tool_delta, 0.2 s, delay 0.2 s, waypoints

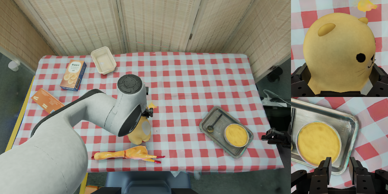R 514 693 85, -17 98 9, 86 19 -48, 25. L -48 712 199, 0 100 0, 100 0 -8, 76. Camera 864, -2 92 38, 100 2 0

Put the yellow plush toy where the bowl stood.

R500500499500500499500 L499560500500499502460
